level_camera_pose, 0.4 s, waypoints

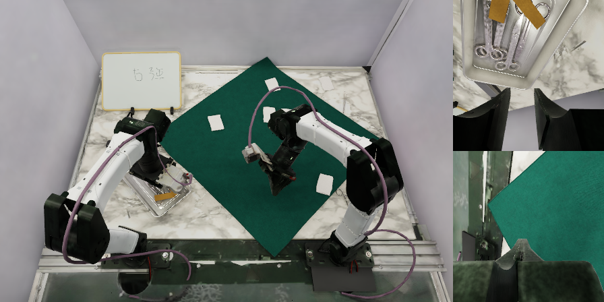R 150 834 338, -47 70 -53, -18 52 84, 0. L -231 815 386, -1 100 -1, -45 -2 -89, 32. Camera 946, 1 87 49, 100 -1 0
R538708335453570447482552584000 L442704346499600499455498411032

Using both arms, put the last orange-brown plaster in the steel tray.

done
